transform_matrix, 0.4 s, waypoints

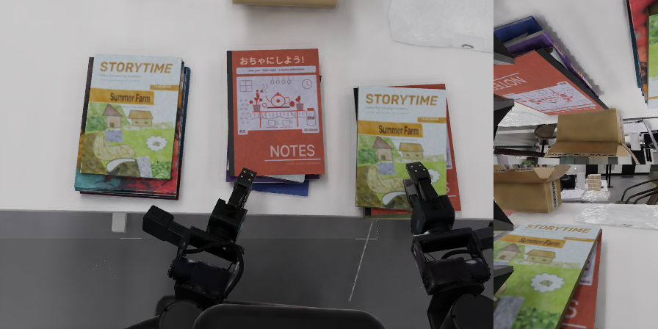R 381 -251 85, 84 21 -50, -48 -12 -87, 36. L 342 51 88, 85 -27 -45, 43 -14 89, 36. Camera 138 31 1152, 22 2 -98, 9 -100 0
right matrix: 0.243 -0.483 0.842 0.381 -0.970 -0.123 0.209 -0.251 0.003 -0.867 -0.498 0.085; gripper: 0.036
left matrix: 0.301 0.430 0.851 0.342 0.953 -0.143 -0.265 0.051 0.008 0.891 -0.453 0.088; gripper: 0.036

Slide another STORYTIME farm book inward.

right matrix: 0.265 -0.480 0.836 0.372 -0.964 -0.137 0.227 -0.298 0.005 -0.866 -0.499 0.081; gripper: 0.037
left matrix: 0.421 0.432 0.797 0.352 0.907 -0.207 -0.367 -0.040 0.007 0.878 -0.479 0.083
